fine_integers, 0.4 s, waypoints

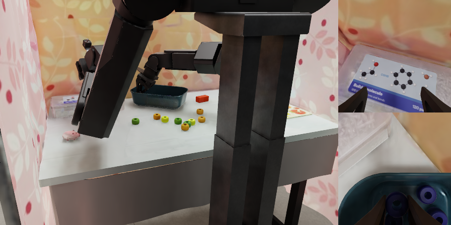R 579 59 49, 30 36 -88, 76 -65 0, 26. L 543 277 147, 76 21 -62, 27 -96 1, 66. Camera -578 382 391, 87 -35 -34, -37 -93 1
57893,5922,4923,-25976,-12057,-6510,2613,54305,27696,14733,-26994,-3812,-13123,6648

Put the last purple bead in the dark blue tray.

58207,5764,1920,-26217,-12038,-6212,3878,54330,27682,14729,-27008,-3825,-13131,6729
